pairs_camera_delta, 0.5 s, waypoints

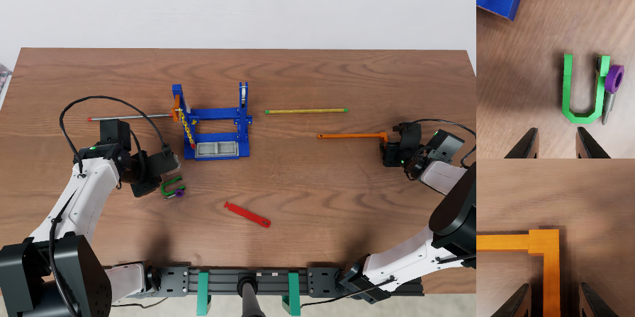R 464 -39 851, -3 -37 93, 100 -2 2, 33. L -221 53 754, 22 19 96, 42 87 -27, 26. Camera 796, 1 -34 -94

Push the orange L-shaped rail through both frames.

R: position x=+0 y=+0 z=+0 grip=-1 | L: position x=+12 y=+7 z=+16 rotation rx=-1.2 ry=+2.4 rz=+0.7 grip=-1
